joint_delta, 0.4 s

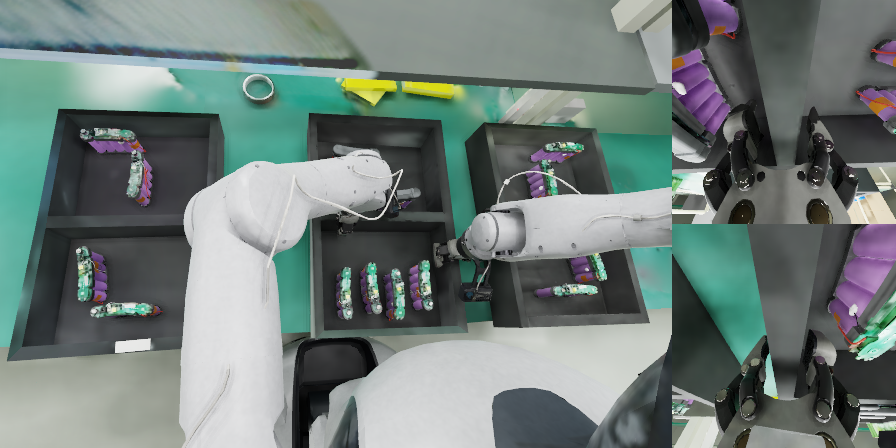R joints 25 -64 -68 -106 -110 -28 -9, 320 -218 74, 0 1 -100, 0 100 1, 49. L joints -5 -88 42 -66 6 -23 -44, 420 48 75, 0 0 -100, -100 0 0, 64. Camera 159 204 927, 28 -16 -95, -5 -99 15

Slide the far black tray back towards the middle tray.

R556512496461503487481502 L457521489450480503478499
